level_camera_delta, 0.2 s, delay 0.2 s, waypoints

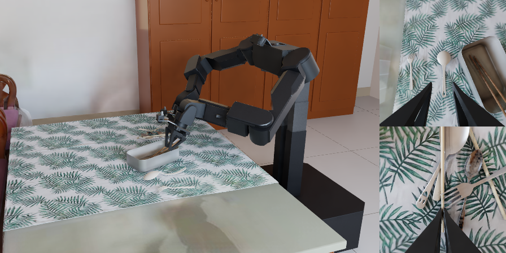R -89 769 2018, -34 91 -22, -55 0 83, 4. L -81 655 1567, -45 87 -22, -37 4 93, 40. Camera 782, 0 34 94, 100 0 0

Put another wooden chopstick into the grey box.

R506481492501500499496 L500500500500499500501
